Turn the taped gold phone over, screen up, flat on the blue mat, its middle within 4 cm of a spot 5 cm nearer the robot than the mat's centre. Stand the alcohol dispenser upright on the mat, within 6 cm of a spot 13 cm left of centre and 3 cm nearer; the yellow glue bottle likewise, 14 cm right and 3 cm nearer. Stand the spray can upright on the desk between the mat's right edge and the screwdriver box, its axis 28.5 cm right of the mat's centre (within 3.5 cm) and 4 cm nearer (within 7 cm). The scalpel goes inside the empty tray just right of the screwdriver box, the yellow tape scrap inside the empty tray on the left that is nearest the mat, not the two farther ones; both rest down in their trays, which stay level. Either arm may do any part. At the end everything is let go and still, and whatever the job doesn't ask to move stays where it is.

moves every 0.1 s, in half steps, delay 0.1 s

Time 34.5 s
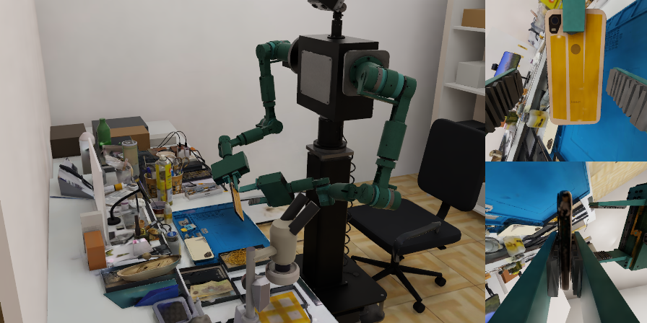C520 R496692695516541410591458498009e540656804 L507690680409532526540579546080e604652599

R497508497493484536492 L509482407537464486500
R495512496490476554492 L490492413554450482500e550508514
R493516497487470568492 L486492418556446481500e546512530
R493518497486464576492 L487492420556446481500
R493520497486464578492 L485492422556448481500
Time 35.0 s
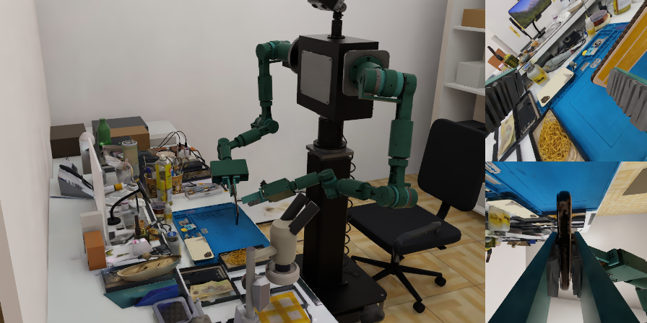C520 R495695694516541410597508521009e535656808 L506685655408539502522545586080e616652597

R491520495486466578492 L486492424555450480500
R491520495486466578492 L487494438545458483500
R491520496486464578492 L490496452537466488500
R491520496488464579492 L494496466524476492500
R491520496488466579492 L496498482515486495500
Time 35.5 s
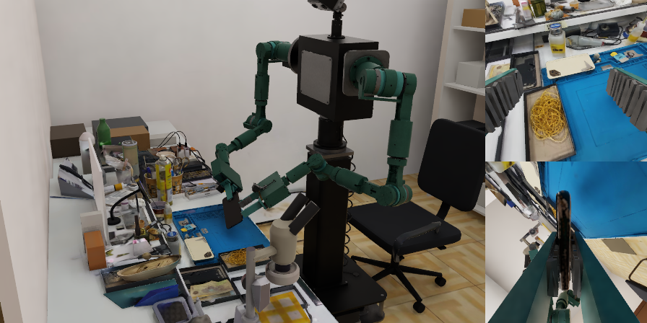C520 R492700693517541410550575543009e528656810 L503684638418555487487504599080e618654603

R493524497488468572492 L498498493507494498500
R494526498489470564492
R494532500493484536492e496496483
R497540501499498508492e501496479
R500532500
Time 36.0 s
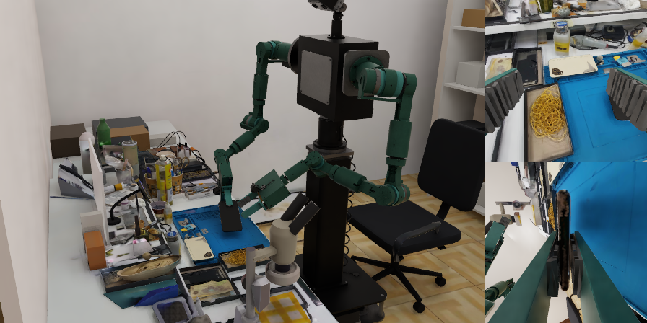C520 R491708692516541410492591540009e524655809 L503683636419557486483499599080e618654604

R499522502
R497510501
R499504502
hold
R497504501
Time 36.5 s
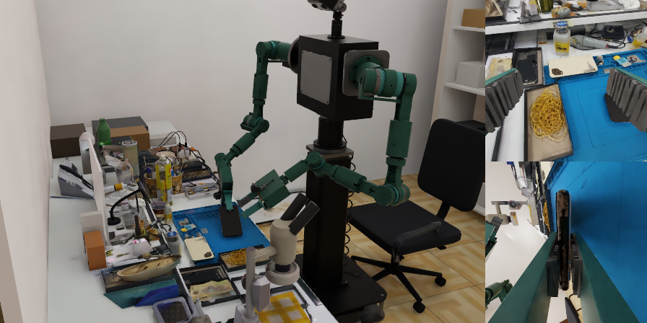C520 R491711692516541410492591540009e524655807 L503683636419557486483499599080e618654604

R497502501
R499502504
hold
hold
hold
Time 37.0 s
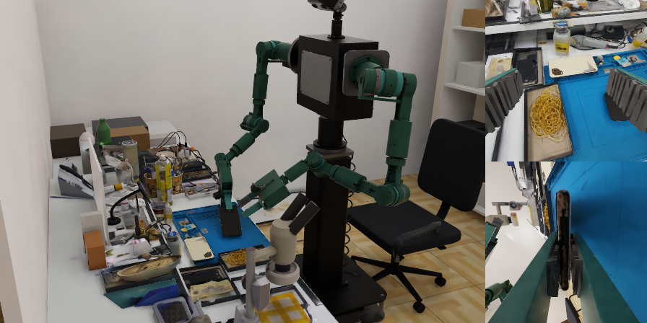C520 R491711692516541410492591540009e524655807 L503683636419557486483499599080e618654604

R500504500504500500514
R500508500508500501500
R499510502510500502509
R499510502512500502500
R500512500514498503513
